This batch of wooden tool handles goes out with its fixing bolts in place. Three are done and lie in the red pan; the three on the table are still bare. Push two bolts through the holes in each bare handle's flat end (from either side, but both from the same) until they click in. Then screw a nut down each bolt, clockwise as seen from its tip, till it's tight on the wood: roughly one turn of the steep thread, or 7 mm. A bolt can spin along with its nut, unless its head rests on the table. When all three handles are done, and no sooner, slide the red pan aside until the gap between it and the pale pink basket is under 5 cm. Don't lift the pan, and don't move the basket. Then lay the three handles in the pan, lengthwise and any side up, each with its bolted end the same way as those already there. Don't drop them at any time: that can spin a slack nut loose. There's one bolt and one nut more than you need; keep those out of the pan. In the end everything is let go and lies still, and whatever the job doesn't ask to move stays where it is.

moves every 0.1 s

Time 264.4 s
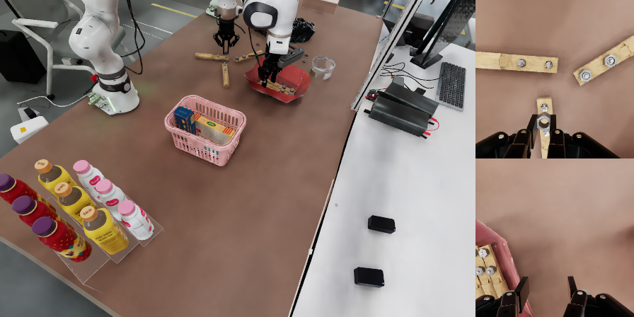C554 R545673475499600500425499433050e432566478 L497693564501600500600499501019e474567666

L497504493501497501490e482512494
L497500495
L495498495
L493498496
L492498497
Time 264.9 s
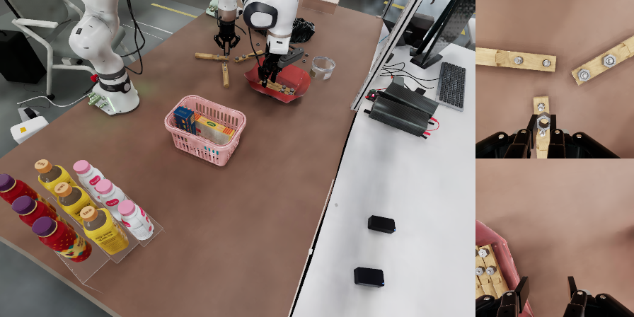C554 R545673475499600500425499433050e432566478 L498694563502600500600498504019e472569665

L492498497
L492499497
L492499497
L492499497
L492499497
L492499497
L494499497
L496500497
L498501498
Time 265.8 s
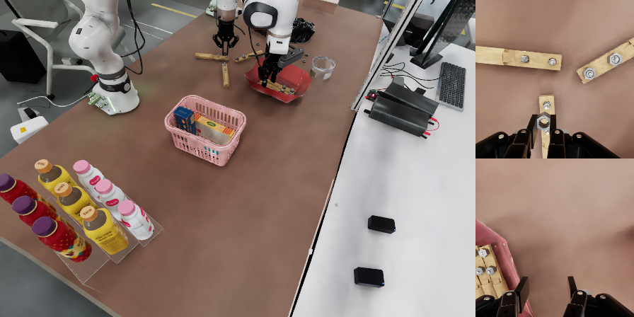C554 R545673475499600500425499433050e432566478 L496694563500600500600500504019e470569665

L500501500
hold
hold
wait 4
L499511501
L499522500
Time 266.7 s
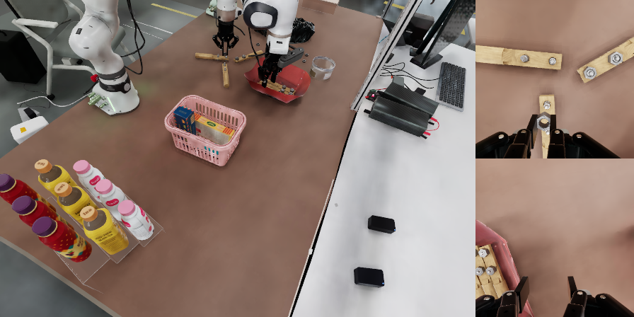C554 R545673475499600500425499433050e432566478 L496695563500600501600500504019e470570664

L499528500
L500532500e482521488
L501524497e484517491
L503515495
L503506494498500497490
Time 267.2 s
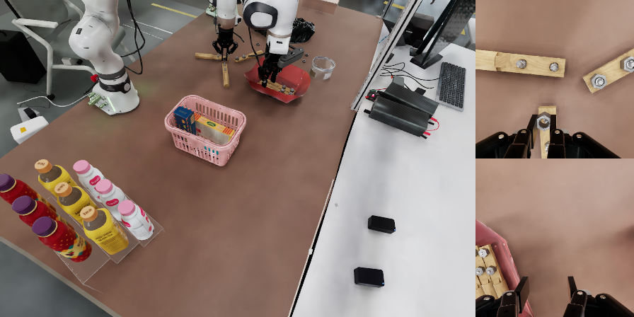C554 R545673475499600500425499433050e432566478 L495703564498600502600502504019e466575661

L502500494498500498490
L502498495
L503499496
L503500497
L502500497
L502500497
L502500497
L502500497
L502500498
L502501498
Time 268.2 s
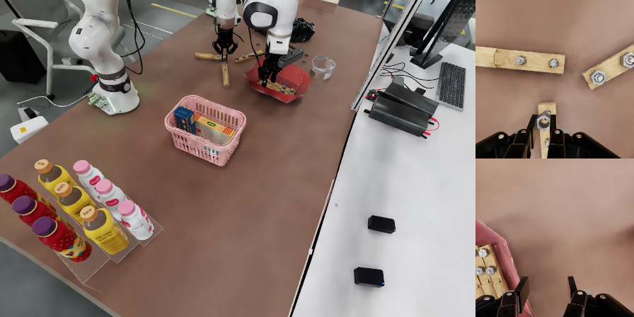C554 R545673475499600500425499433050e432566478 L495703563499600501600501503019e465576661

L502501498
L502501499
L502501499
L502501499
L502501499
L502501499
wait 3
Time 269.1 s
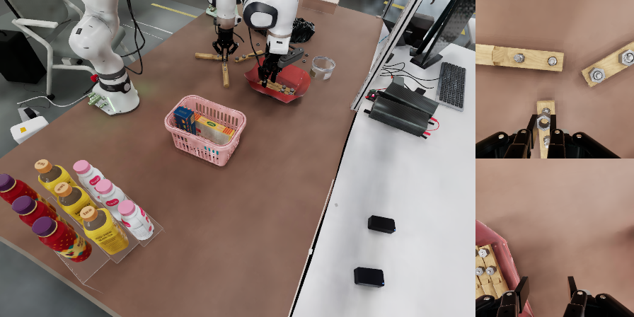C554 R545673475499600500425499433050e432566478 L496703562500600501600500503019e465576661

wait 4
L499502501
L499505501
L499507501
L499508501e486510499
L498509501e484512499
L499509501
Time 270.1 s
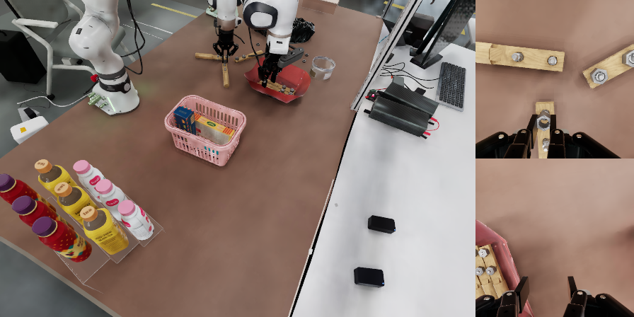C554 R545673475499600500425499433050e432566478 L496705562499600500600501505019e463578660

L499508502
L499507502
L499505503e485511500
L499504505501501499490e483511502
L498507508502501498490
